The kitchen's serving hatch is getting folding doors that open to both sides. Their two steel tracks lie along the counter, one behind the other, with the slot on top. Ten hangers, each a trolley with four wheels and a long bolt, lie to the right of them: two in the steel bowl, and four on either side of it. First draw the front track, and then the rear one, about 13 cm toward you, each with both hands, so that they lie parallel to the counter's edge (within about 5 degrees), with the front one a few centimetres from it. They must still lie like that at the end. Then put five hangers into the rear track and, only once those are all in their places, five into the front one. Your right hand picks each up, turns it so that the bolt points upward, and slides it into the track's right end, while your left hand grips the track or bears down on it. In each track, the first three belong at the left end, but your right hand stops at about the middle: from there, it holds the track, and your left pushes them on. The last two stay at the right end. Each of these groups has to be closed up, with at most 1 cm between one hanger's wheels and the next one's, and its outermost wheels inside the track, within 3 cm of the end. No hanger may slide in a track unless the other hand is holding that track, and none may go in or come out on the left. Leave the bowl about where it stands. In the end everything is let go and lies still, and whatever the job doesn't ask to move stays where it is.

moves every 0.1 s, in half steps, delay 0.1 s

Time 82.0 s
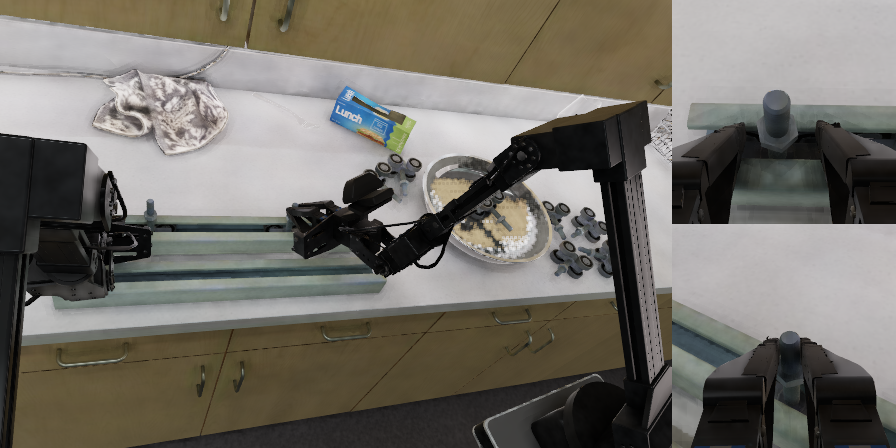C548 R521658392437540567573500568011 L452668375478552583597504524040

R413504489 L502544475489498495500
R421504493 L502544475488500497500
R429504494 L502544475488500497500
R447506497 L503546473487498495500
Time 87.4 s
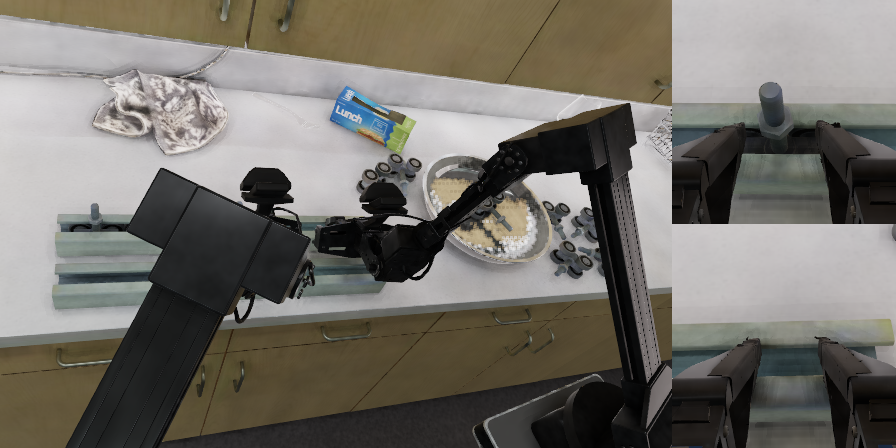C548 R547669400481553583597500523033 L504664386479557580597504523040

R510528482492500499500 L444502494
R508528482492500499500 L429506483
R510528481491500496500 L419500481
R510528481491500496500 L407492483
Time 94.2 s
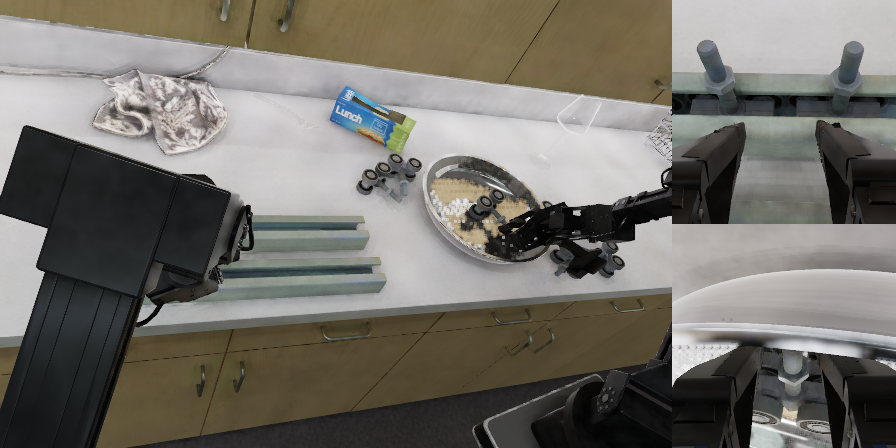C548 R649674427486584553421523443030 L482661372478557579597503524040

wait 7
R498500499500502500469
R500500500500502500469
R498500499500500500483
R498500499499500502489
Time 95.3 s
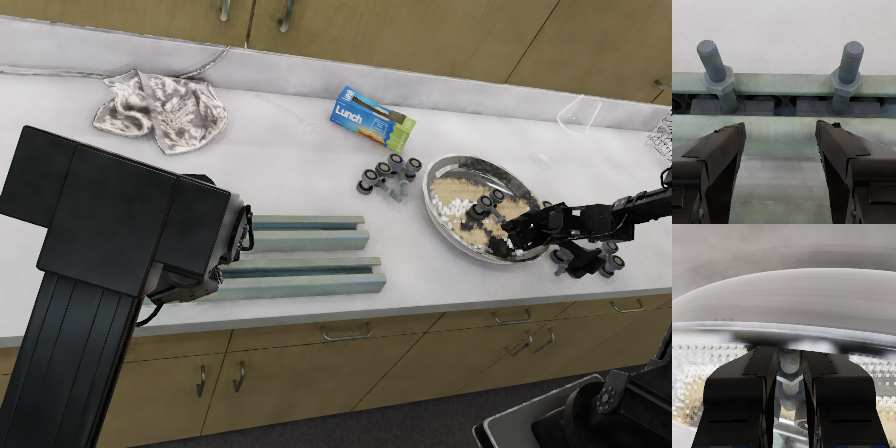C548 R649674427486584553421523443011 L482661372478557579597503524040

R500500500500500500489
R500500500500500500489
R500496500
R500492500
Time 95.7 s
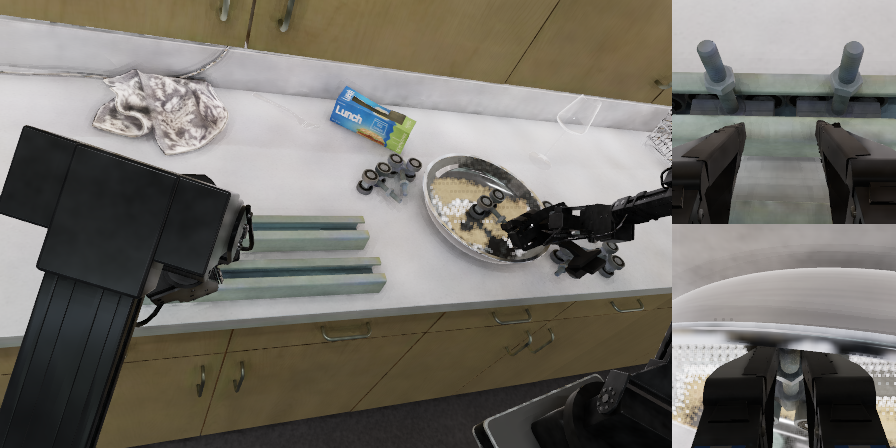C548 R649674427486584553421523443011 L482661372478557579597503524040

R500474500 L492500499
R501454503 L484500497
R487428499499506508490 L464502493
R478404500501514513490 L445502492
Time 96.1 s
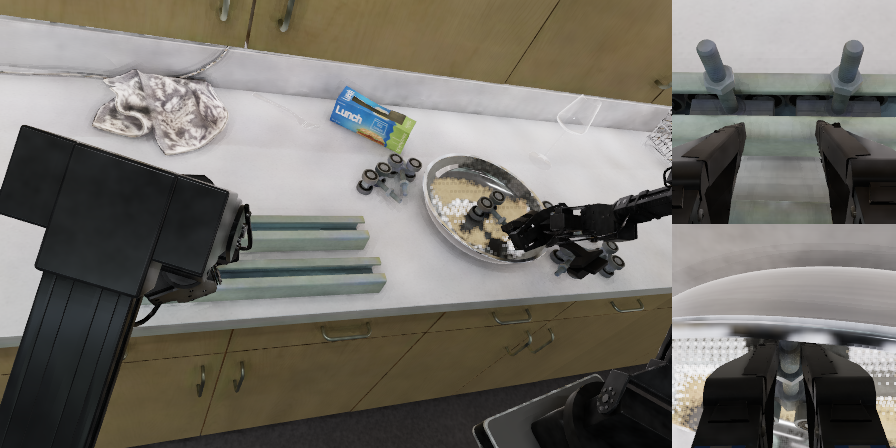C548 R649673425485585551420520443011 L482661372479558579597503524040

R439394490498532536490 L444500498
R403398477492548555490 L450498505
R375404462487562573490 L468504519
R361406454482568579490 L480506533
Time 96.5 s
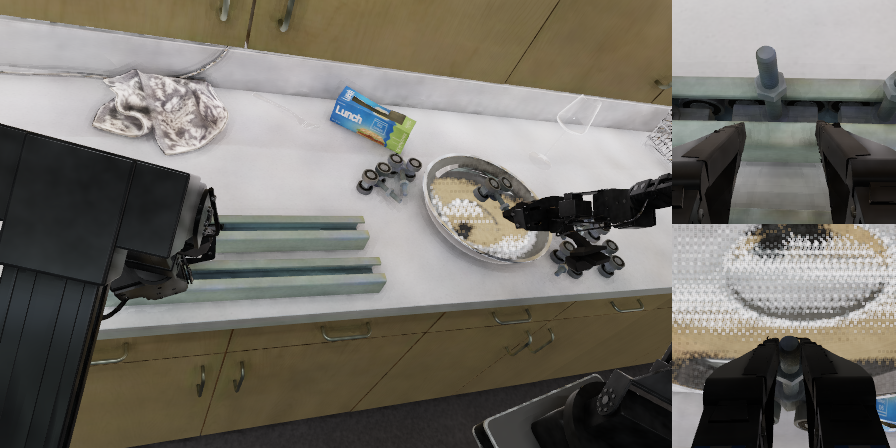C548 R638659420476583551407496464011 L473661372478558579597503524040

R362410451478572584490 L489516537
R369410451475572585490 L489528530
R376418454472572586490 L490538518
R384424455470572587490 L491544507
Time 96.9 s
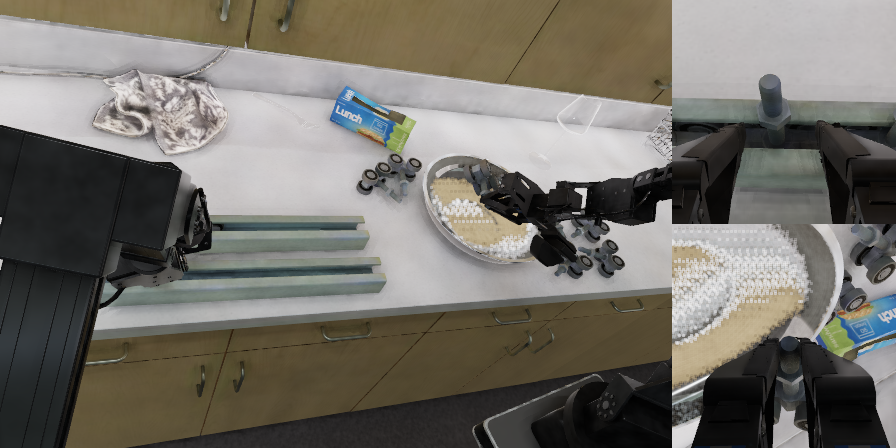C548 R614646411459575552416447510011 L472663377479557579597502524040

R393436461465570587490 L494548500
R402444465463568588490 L494546498
R413456474458566589490 L495546496
R425466483456566588490 L496550490
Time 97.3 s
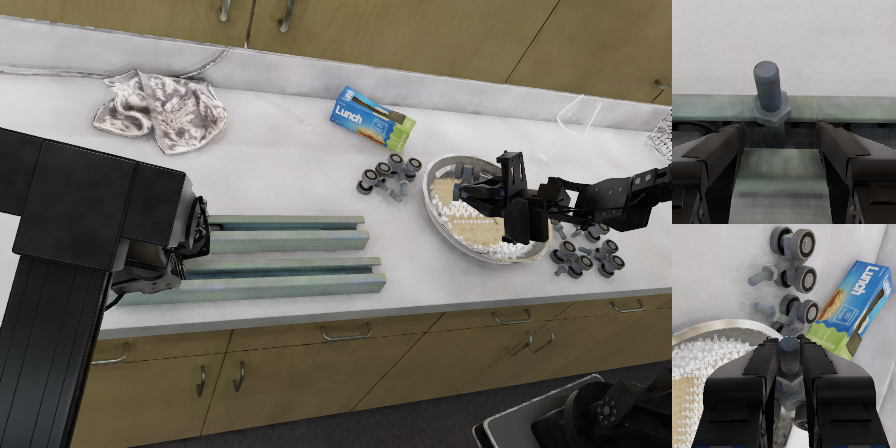C548 R595636403447563557467423554011 L472667378479555581597503524040

R438482498455566587490 L498550484
R445492507453564586490 L497548481492500499500
R457518519451564586490 L499550476490500498500
R466542525446564586490 L499546478490498498500
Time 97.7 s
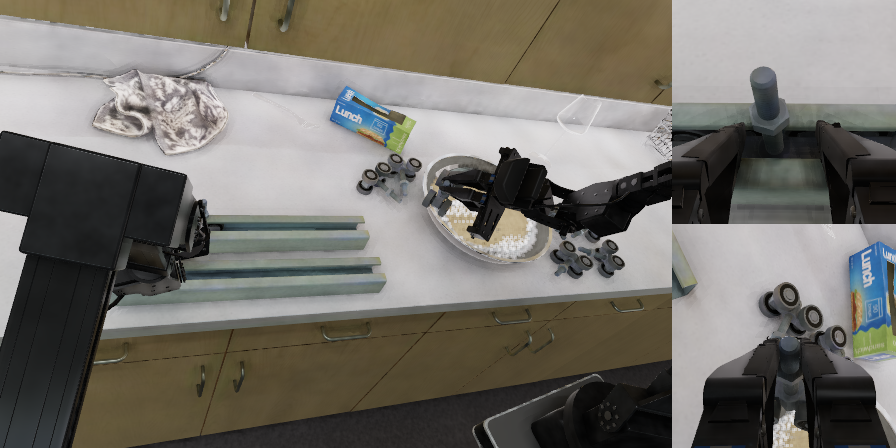C548 R584633402441551563531442576011 L471668380479553582597503523040

R479564530448560578490 L499546478490498498500
R486576538453556569490 L499546478490498498500
R491578531469542548490 L499546478490498498500
R491572522482528532490 L499546478488498497500
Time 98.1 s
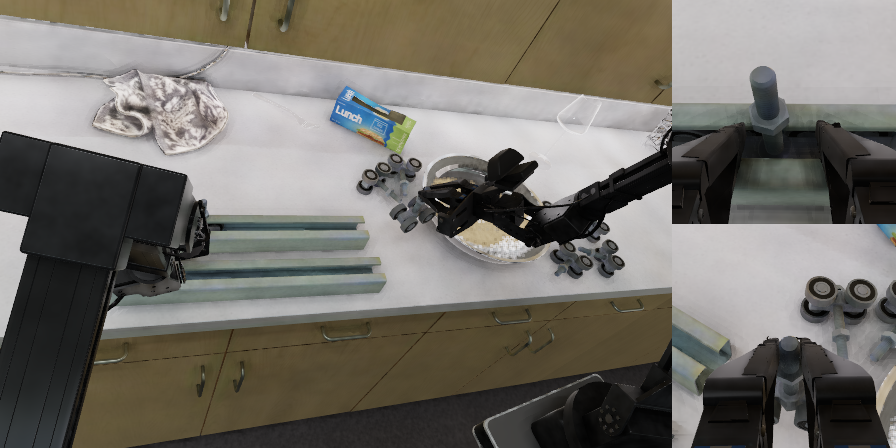C548 R580645405443547568573490568011 L471668380478552582597503523040

R488560512492514518490 L499546478488498497500
R488552508498506510490 L499546478488498497500
R491534507 L499546476488500497500
R493524506 L499546478488500497500
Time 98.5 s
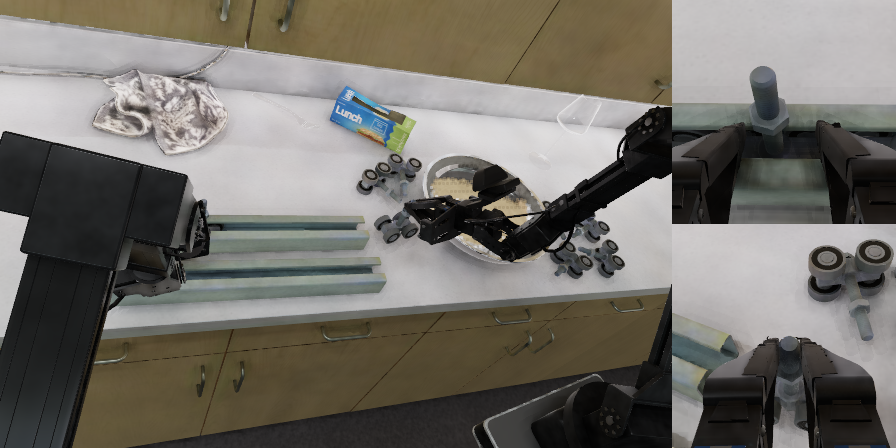C548 R578655406445546570579501561011 L471668380478552582597503523040

R494512504 L499546478488498497500
R498504506 L497548477488498497500
R498500506 L499546476488500497500
R498500504 L498546475488498497500
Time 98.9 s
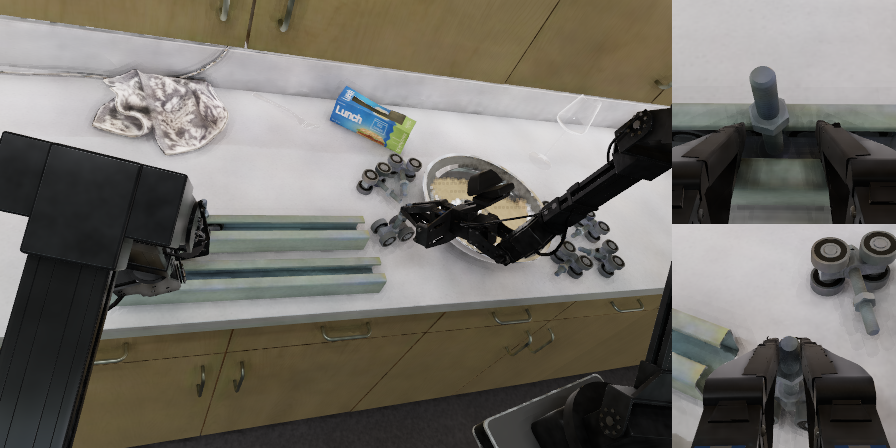C548 R578657406445546570579502561011 L471668380478552582597503523040

R498500506 L497544477490498498500
R498500504 L499548476488498497500
R498500504 L499546476488498497500
L499546478488498497500
L498546475488498497500
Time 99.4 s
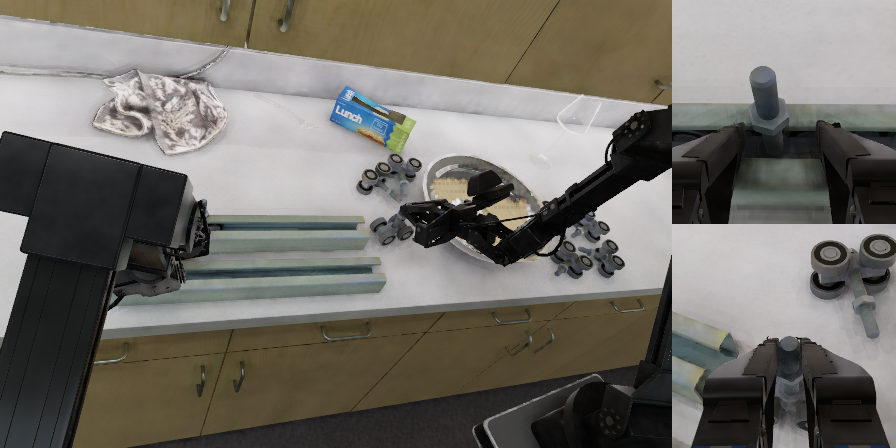C548 R577657407445545570579502561011 L471668380478552582597503523040

L498546475488498497500
L498548475488498497500
L499546478488500497500
L498548475488500497500
R492500499 L499548476488498497500
R480498496 L498548475488498497500
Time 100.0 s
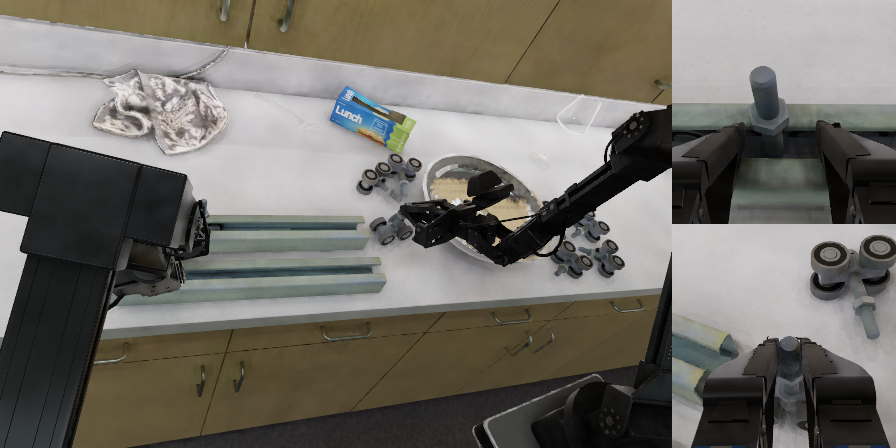C548 R577657407445545570579502561011 L471668380479552582597503523040

R469500491 L499546476488498497500
R462500488 L499546476488498497500
R463502484 L499546476488498497500
R468502484 L499548476488498497500
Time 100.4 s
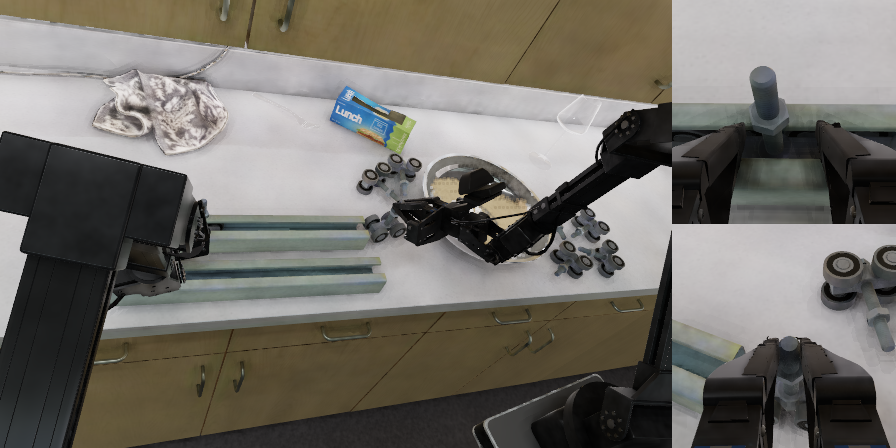C548 R573657407445544571579501561011 L471668380479552582597503523040

R477504493 L499548476488498497500
R484502502 L499546476488498497500
R482504506497500501490 L498548475488498497500
R481502514497502501490 L498546475488498497500
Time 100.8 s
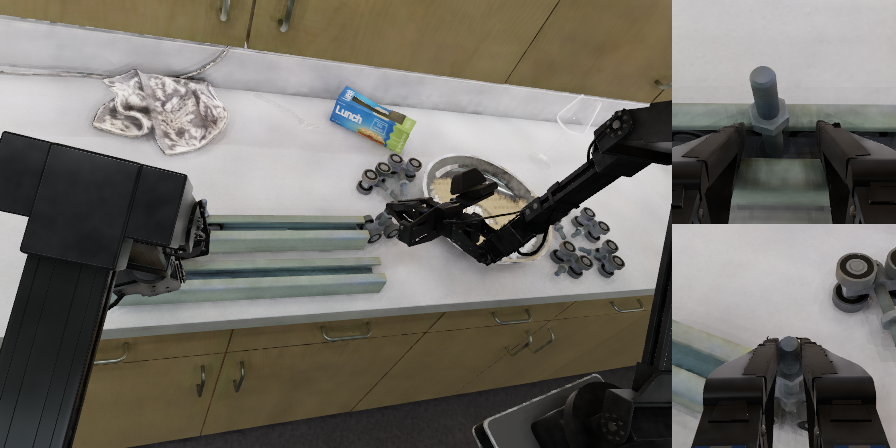C548 R570657407445544571580501560011 L471668380478552582597503523040

R479502509499510502490 L500548474488500497500
R475502498500516500490 L500548474488500497500
R469500491500524500490 L498548473488498497500
R464502483499528502490 L498548473488498497500
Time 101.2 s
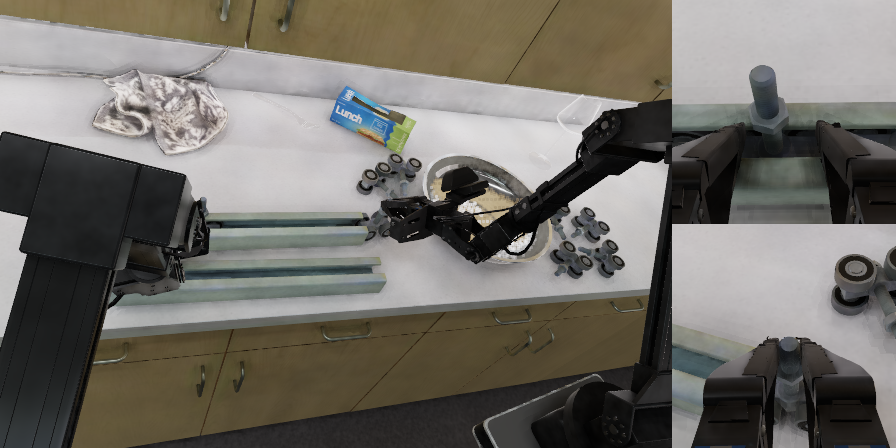C548 R568658408451545575584501554011 L471668380479552583597503523040

R464500483499526502490 L501548472488498497500
R464500483499522502490 L501548472488498497500
R469500485500516500490 L501548472488498497500
R475500487500514500490 L499548471488498497500
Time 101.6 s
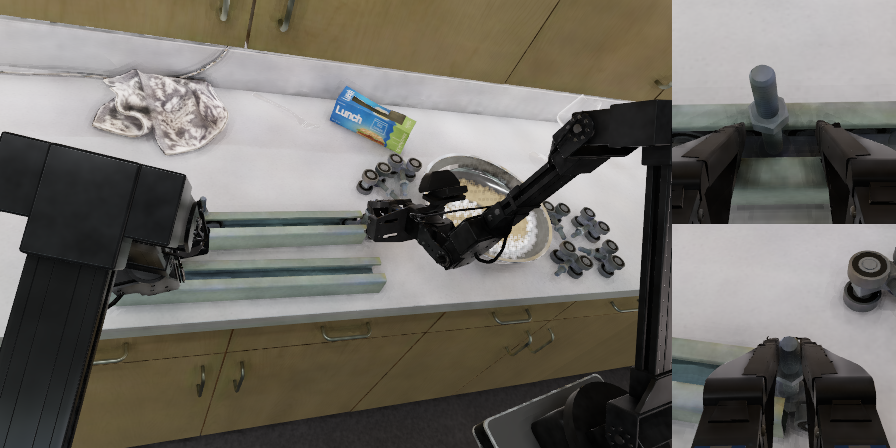C548 R561658406462544581591502542011 L471668380479552583597503523040

R481500490500498500490 L499548471488498497500
R485502489498484499490 L499548471488498497500
R487500486498486499490 L501546472488500497500
R488500482497494501490 L501548472488500497500
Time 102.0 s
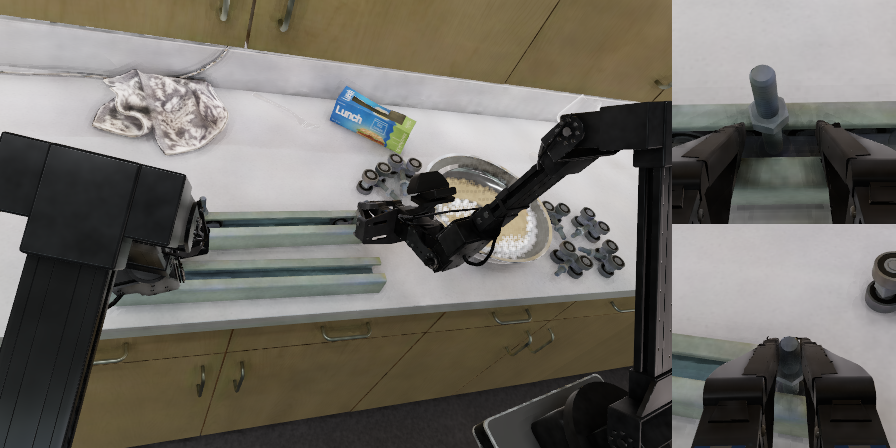C548 R557658404460544580590501544011 L471668380479552583597503523040

R483500473497504501490 L501546472488498497500
R473498467499510502490 L498548473488498497500
R475502468498506499490 L501546472487498499500
R480502474 L501546472487498499500
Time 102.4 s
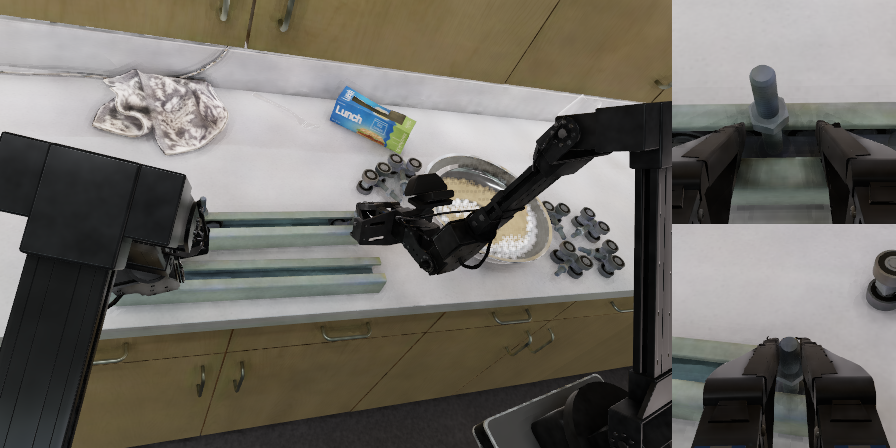C548 R555658403463543582592502540011 L471668380479552583597503523040

R490502483 L501548472488498497500
R499504487 L501548472488500497500
R499504487 L500546474488500497500
R499502487 L498546473488498497500
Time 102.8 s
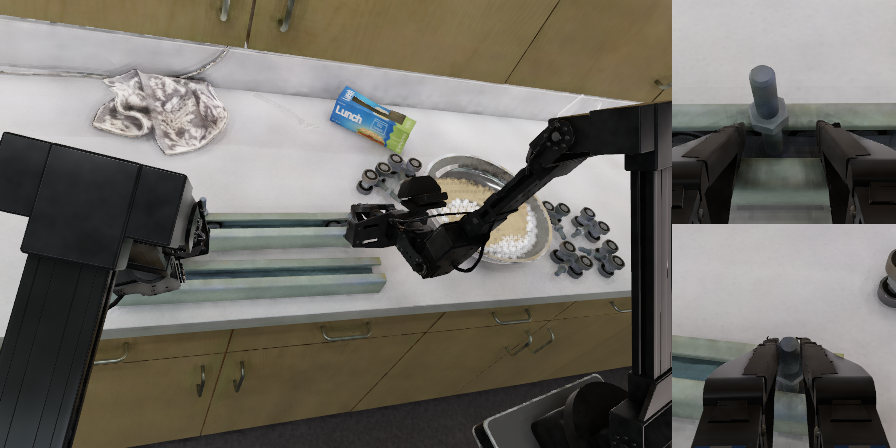C548 R553658401463543582592501540011 L471668380478552583597503523040

R501502487 L499550471486498496500
R499500491 L501548472488498497500
R498500495 L501548472488500497500
R497500497 L499548471488498497500
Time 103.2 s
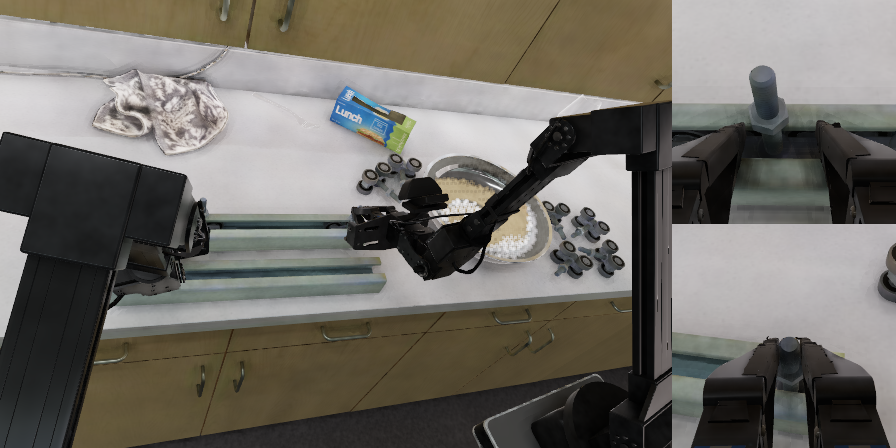C548 R554658400464544582592501540011 L471668380478552583597503523040

L500546474488498497500
L499548471488498497500
L498546473488500497500
L499548471488500497500
L499548471488498497500
L499548471486498496500
L499546471487498499500
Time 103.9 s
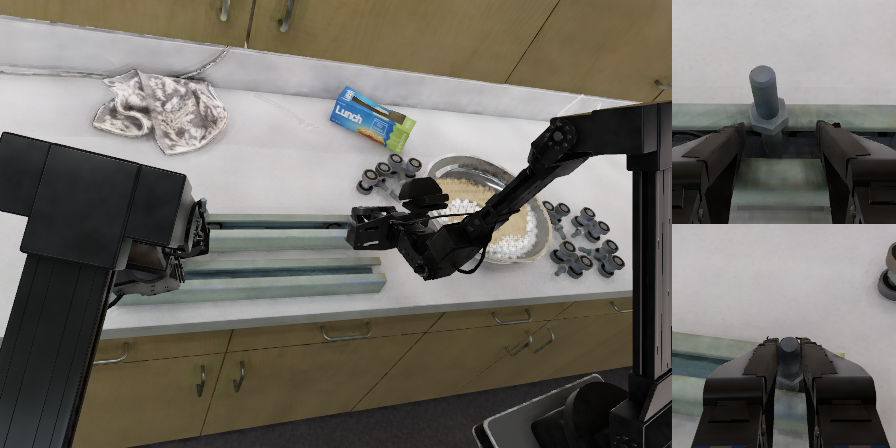C548 R554658400464544582592502540011 L471668380479552583597503523040

L499548471487498499500
L501548472488498497500
L501548472488500497500
L501548472488500497500
R491498501 L499548471488498497500
R483498499501500503490 L499548471486498496500
R463500495 L500546474488498497500
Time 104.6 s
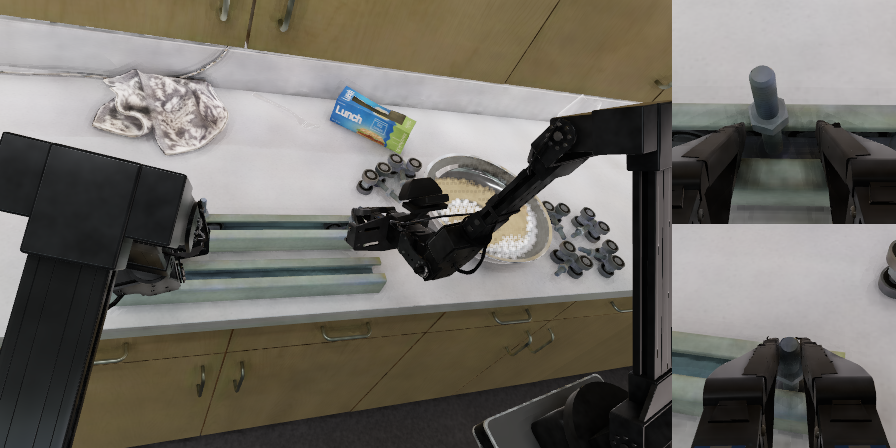C548 R554658400464545582592502540011 L471668380479552583597503523040

R445500492500502504490 L501548472488498497500
R427500489 L501548472488498497500
R419502487 L498548473488498497500
R423502491 L501548472488500497500
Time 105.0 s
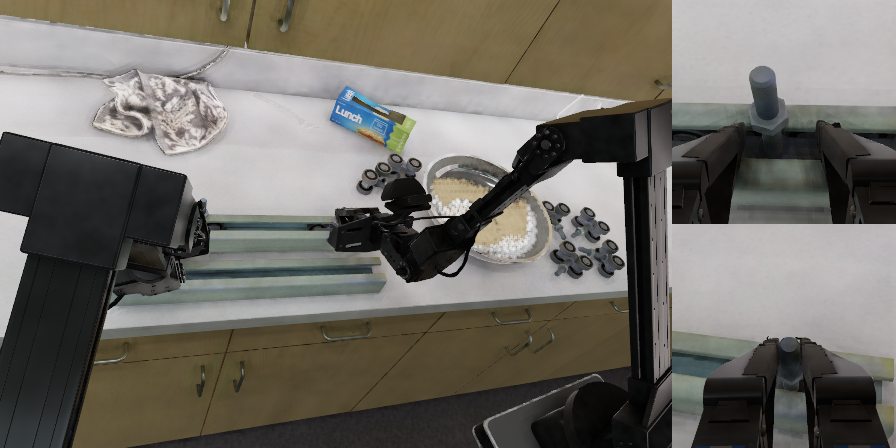C548 R544658397463545581592504540011 L471668380478552583597503523040

R431504495 L501548472488500497500
R444506498 L500548474488500497500
R456504501501502498490 L498548473488498497500
R474504506 L498548473488498497500
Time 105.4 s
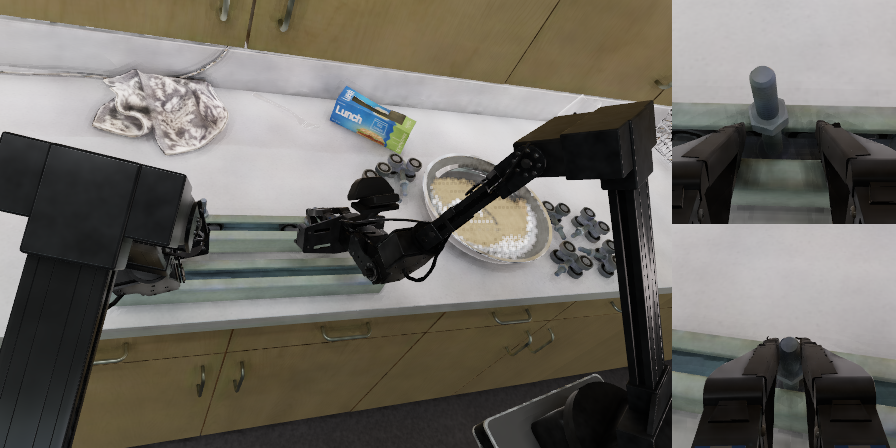C548 R532658393462545581591504541011 L471668380479552583597503523040

R485504509 L499546471488498497500
R492504509 L499548471487498499500
R497504512 L499548471487498499500
R500504511503504499523 L501548472488500497500
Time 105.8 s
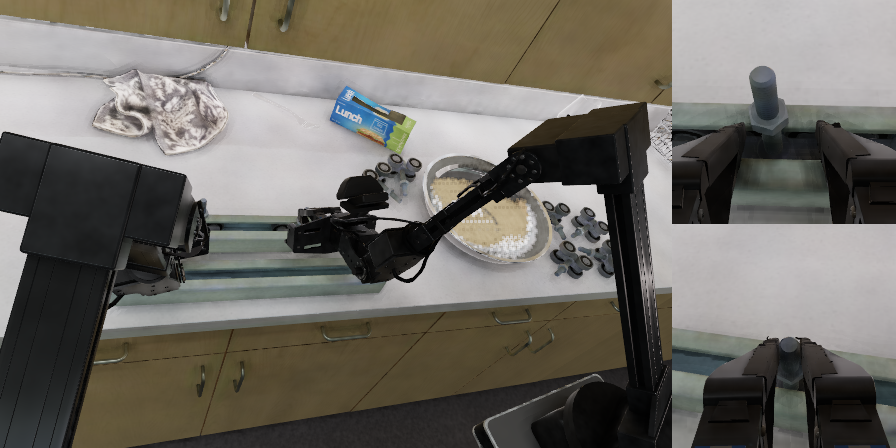C548 R529658393462546581591503541011 L471668380479552583597503523040

R500504511503502499523 L498548473488498497500
R502502512503504499519 L501546472488498497500
R507506509 L501546472488498497500
R506504507 L499548471488498497500
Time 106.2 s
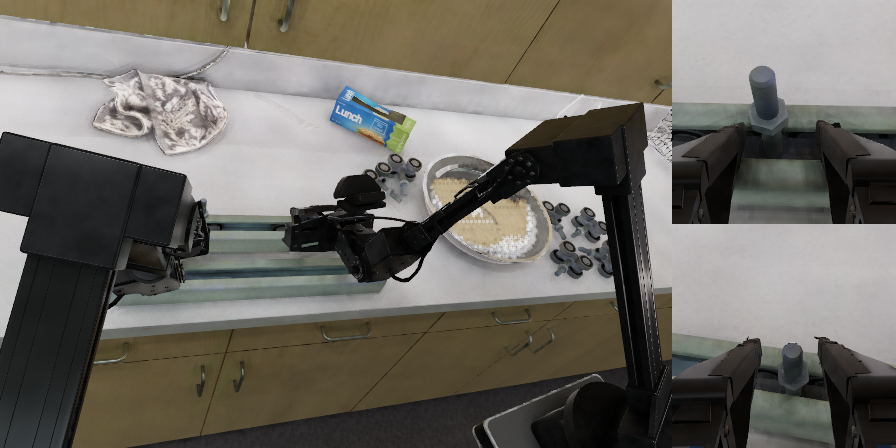C548 R528658394463545581592502540033 L471668380479552583597503523040

R505504504 L499548471488498497500
R506504502 L499548471488498497500
R505502498 L501548472488498497500
R505498493 L499548471488498497500
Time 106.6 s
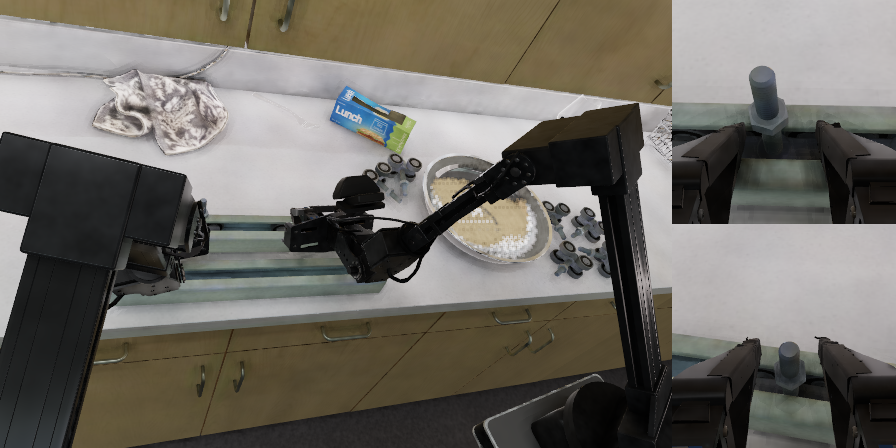C548 R528659394464545582592502540033 L471668380479552583597503523040

R510492481 L501548472488498497500
R517486466 L498546473488498497500
R522464459496504505500 L498548473488498497500
R523442460493508512500 L501546472488498497500
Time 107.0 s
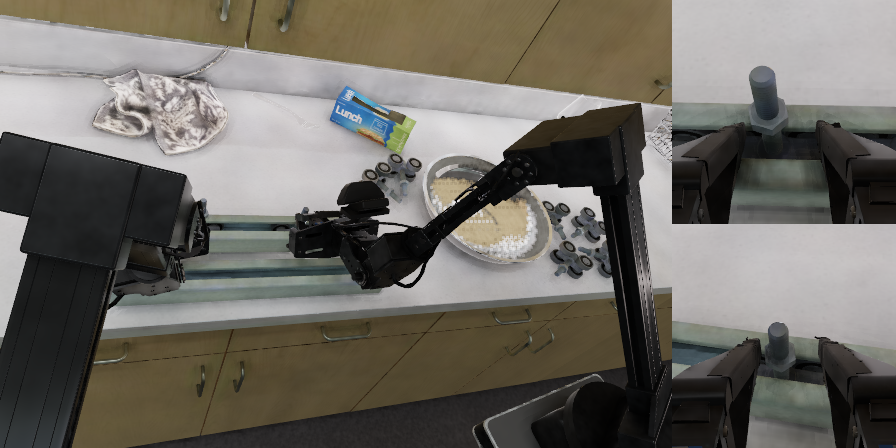C548 R531659391465545582592501539033 L471668380479552583597503523040

R543436475480528531500 L498546473488498497500
R561442484468544545500 L501548472488498497500
R578460505462562560532 L498546473488498497500
R588476522459574567532 L500546474488498497500
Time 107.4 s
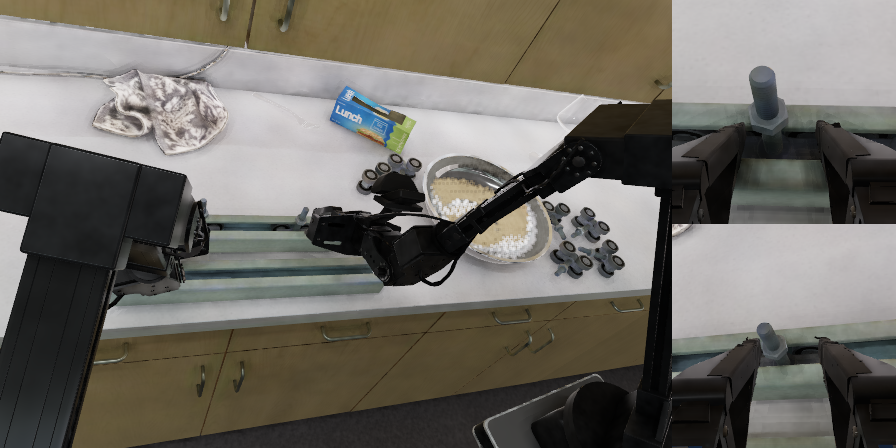C548 R538649387470550581595525520039 L471668380479552583597503523040

R588492544463582573519 L498546473488498497500
R581500556467582573500 L501548472488498497500
R578508568472584573500 L499548471486498496500
R572510580475584574500 L501546472488498497500
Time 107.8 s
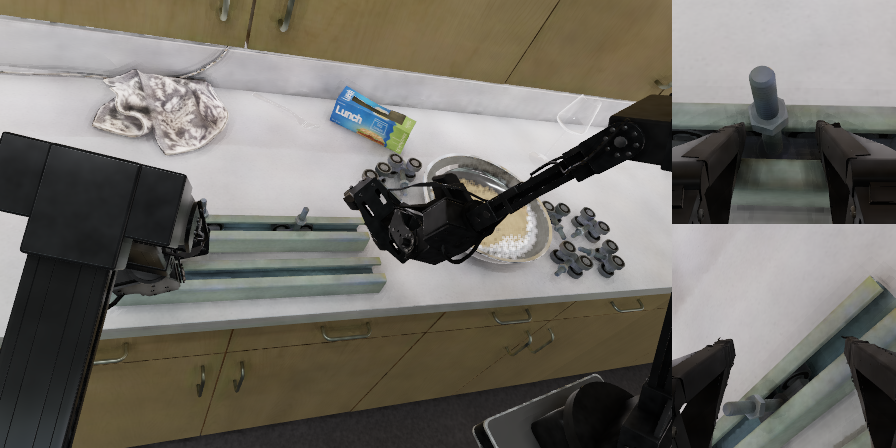C548 R553649395486559579570562466064 L471668380479552583597503523040

R575520584479586576500 L501548472488498497500
R581532582480586574500 L499548471488498497500
R584542574480586572500 L499548471488498497500
R587544567482586573500 L499548471488498497500
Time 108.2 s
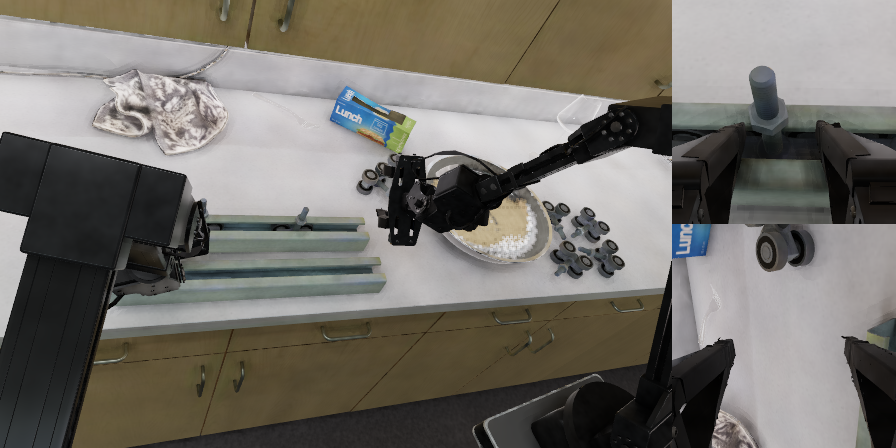C548 R566652410499566575507575434064 L471668380479552583597503523040

R577544550484576563500 L500548474488498497500
R567542537486564553500 L499550471486498496500
R540528519490540533500 L498546473488498497500
R518516508495522517500 L499550471488498497500
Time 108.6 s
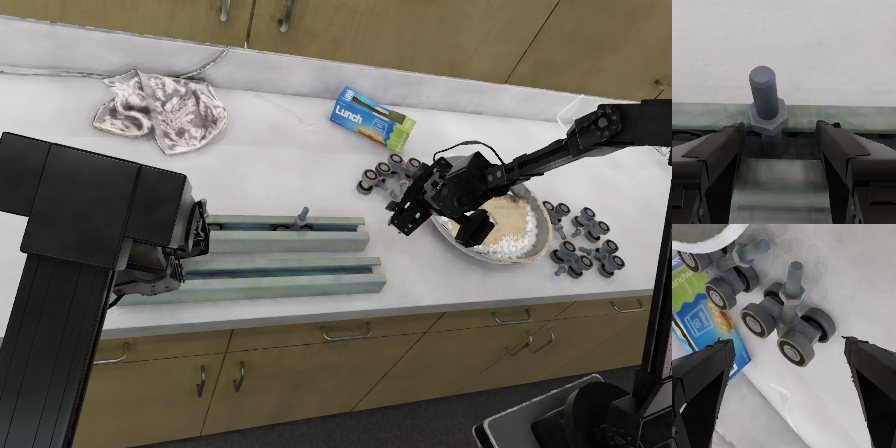C548 R580658419505573568450561438064 L471668380479552583597503523040

R502508501497508507500 L499548471488498497500
R498504499 L501546472488498497500
L500548474488498497500
L498546473488498497500
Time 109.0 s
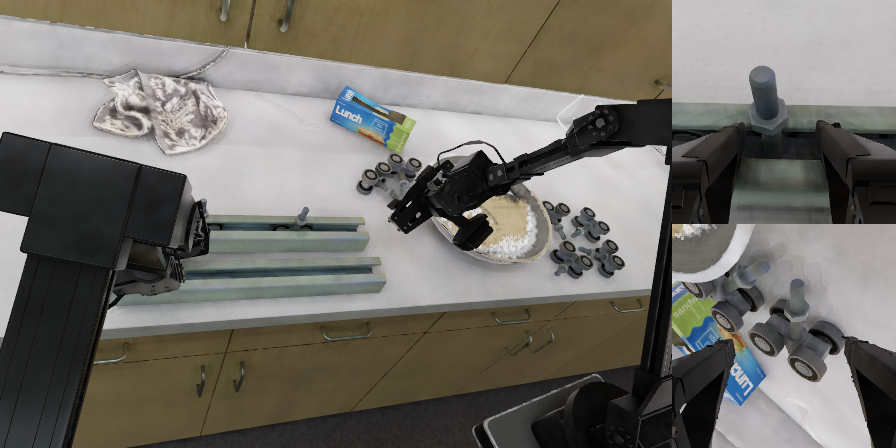C548 R582660420506574567443558441064 L471668380479552583597503523040

L501546472488498497500
L501546472488498497500
L501546472488498497500
L498548473488498497500
L498546473488498497500
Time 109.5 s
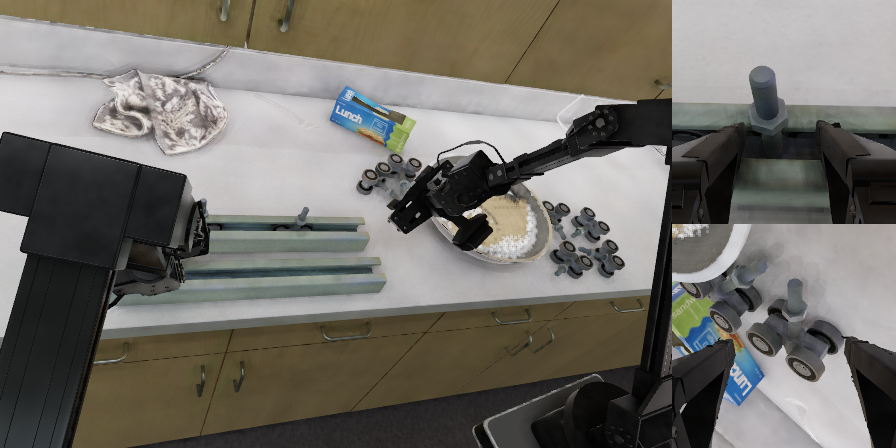C548 R581660420506575566443557441064 L471668380479552583597503523040

L499548471488498497500
L501546472488498497500
L500548474488498497500
L499548471488498497500
L501546472488498497500
L501546472488498497500
L500546474488498497500
L499548471488498497500
L498546473488498497500
L500546474488498497500
L501548472488498497500
L501546472488498497500
L499548471486498496500
L501550472486498496500
L499548471488498497500
L501548472488498497500
R501510507502500501466 L499548471488498497500
R504520517502500501466 L499548471488498497500
R504538528502500501478 L498548473488498497500
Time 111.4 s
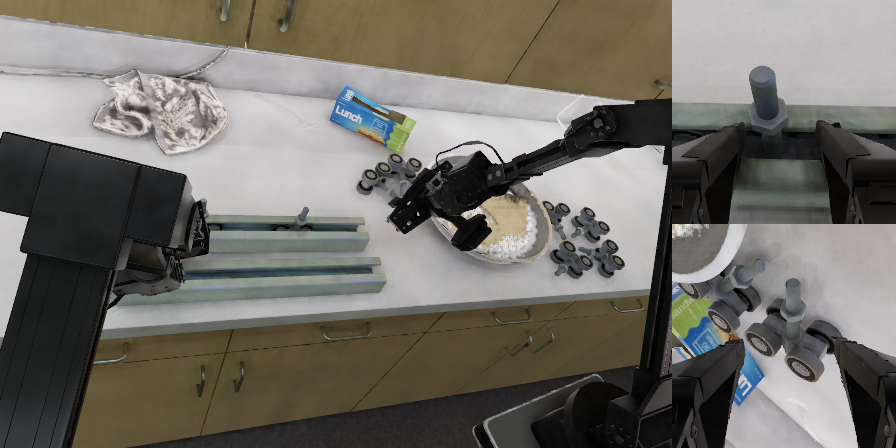C548 R581661421505575566443557441043 L471668380479552583597503523040

R509550536502500501495 L501548472488500497500
R510550539 L499548471488498497500
R508544538 L498548473488498497500
R508536534 L499546471488498497500
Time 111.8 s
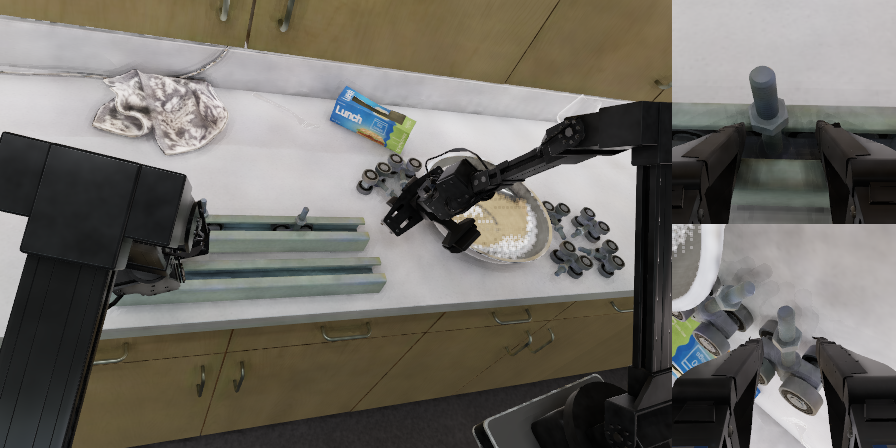C548 R582669426505574567442557441030 L471668380479552583597503523040

R505528528 L501546472488498497500
R504516517 L500548474488498497500
R503506508 L501546472488498497500
L499548471488498497500
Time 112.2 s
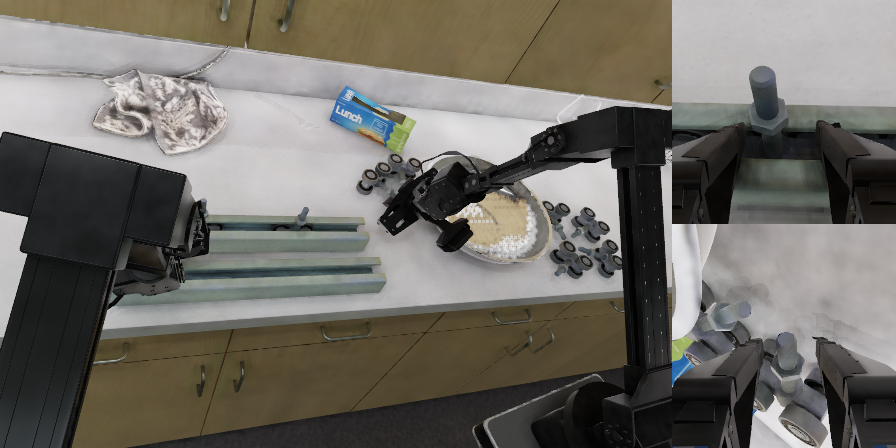C548 R582674430505574567442557441030 L471668380479552583597503523040

R503498503 L499548471488498497500
R501496503 L498546473488498497500
L501546472488498497500
R501496503 L499548471488498497500
R500496504 L500546474488498497500
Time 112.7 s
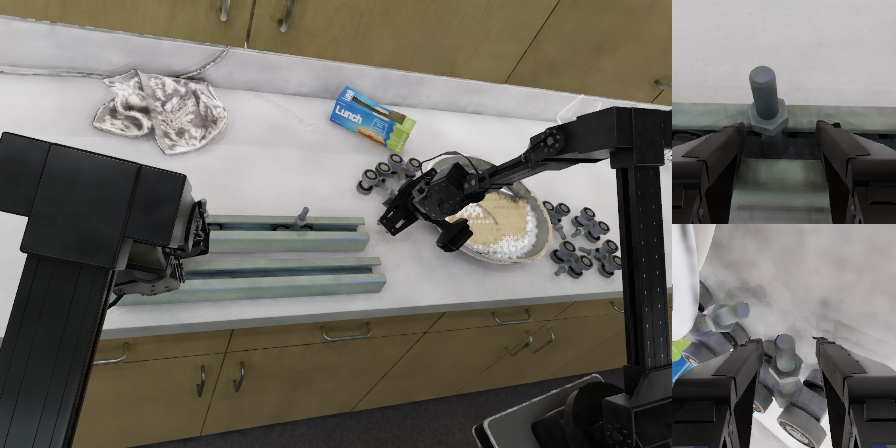C548 R582674430505574567443557441030 L471668380479552583597503523040

L501546472488498497500
L499548471488498497500
L500548474488498497500
L499548471488498497500
L499548471488498497500
L499546471488498497500
L499548471488498497500
L501546472488498497500
L499548471488498497500
L501546472488498497500
L499548471488498497500
L499548471488498497500
L499548471488498497500
L500548474488498497500
L501546472488498497500
R501498498500500500469 L500546474488498497500
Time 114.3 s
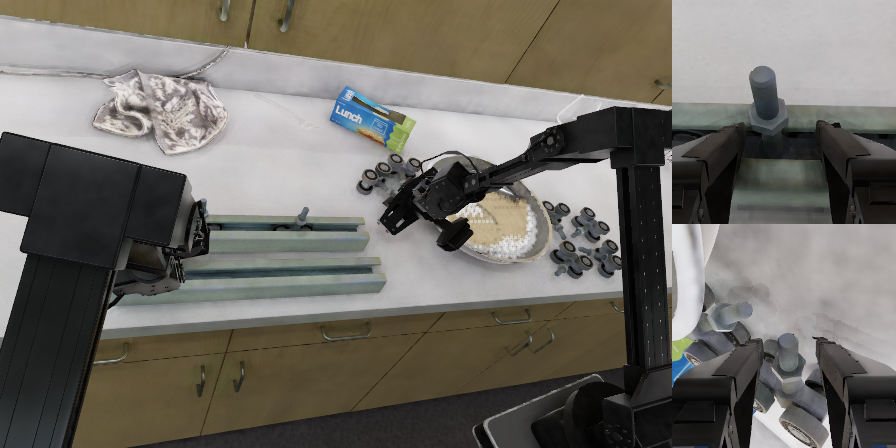C548 R582674431505574567443557441030 L471668380479552583597503523040

R500500500500500500469 L500546474488498497500
R502500501500500500483 L498546473488498497500
R501500498500500500489 L501546472488498497500
R502500501500500500489 L499548471488498497500
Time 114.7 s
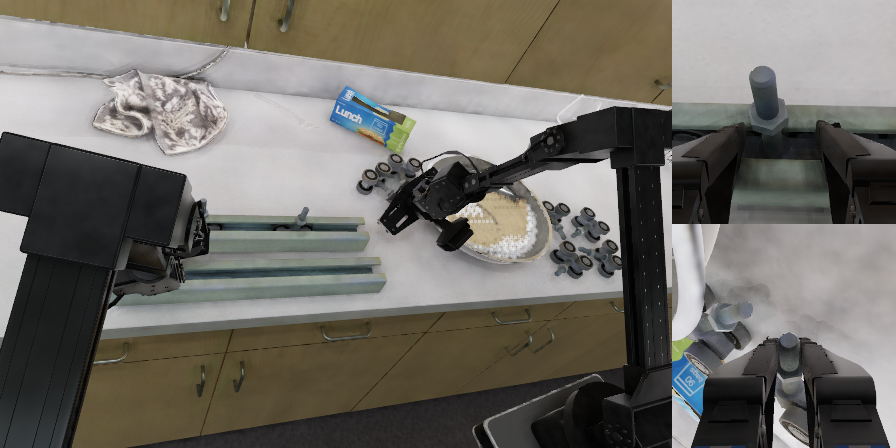C548 R582674431505574567443557441011 L471668380479552583597503523040

R500500500500500500489 L500548474488498497500
R500496500 L499548471488498497500
R500494500 L501546472488498497500
R502474501 L501546472488498497500
R502454501 L499548471488498497500
R502430501502492494490 L499548471488498497500
R506414502507486488490 L501546472488498497500
R515414500512466466490 L500548474488498497500
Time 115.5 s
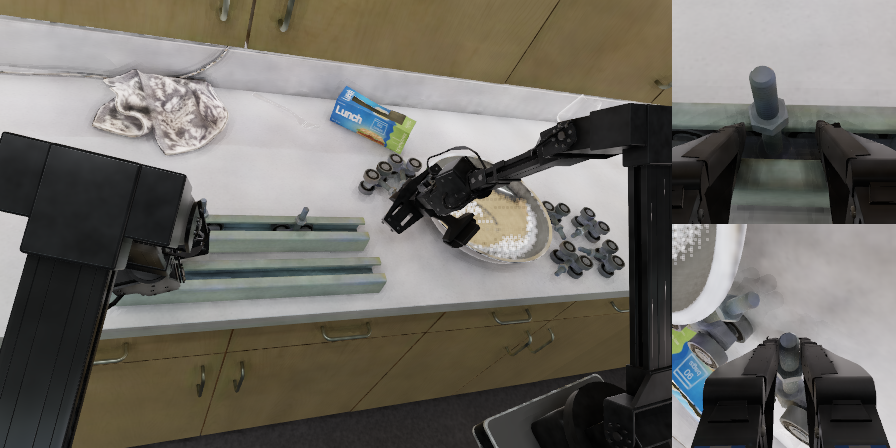C548 R583669429505575566447558438011 L471668380479552583597503523040

R523424497517448451490 L500548474488498497500
R526432496521430435490 L501546472488498497500
R522430499526420428490 L499548471488498497500
R512422503533414427490 L501546472488500497500
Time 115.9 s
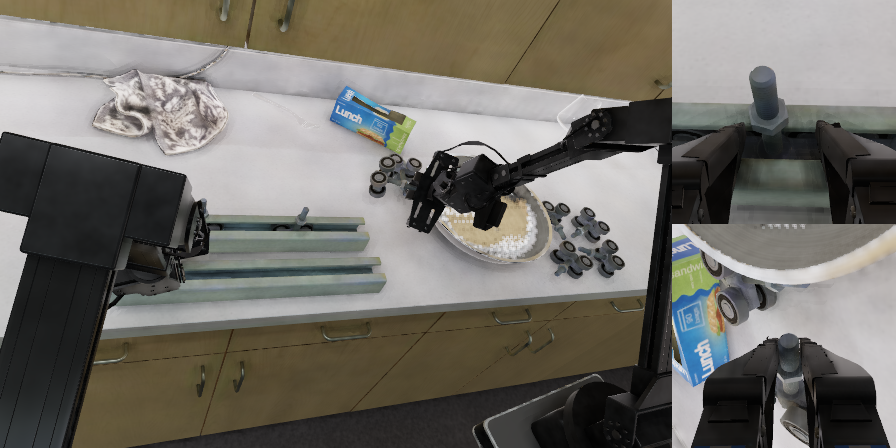C548 R586660427504569572491572432011 L471668380479552583597503523040

R501422503534412430490 L501546472488498497500
R488424497537410433490 L499548471488498497500
R479422493541408435490 L500548474488498497500
R471426481544406438490 L501546472488498497500
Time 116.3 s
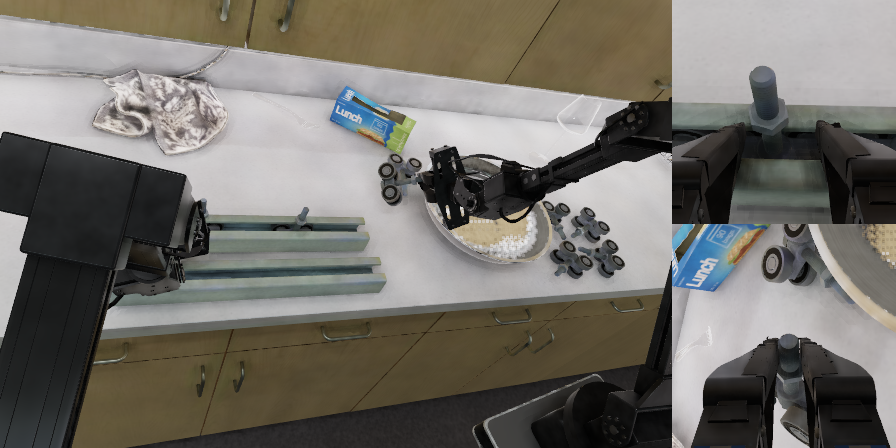C548 R586651425488556582556572459011 L471668380479552583597503523040

R465430474545406441490 L499548471488498497500
R464440463547404446490 L499548471488498497500
R463448454548402449490 L499548471488498497500
R470468442546402452490 L499548471488498497500
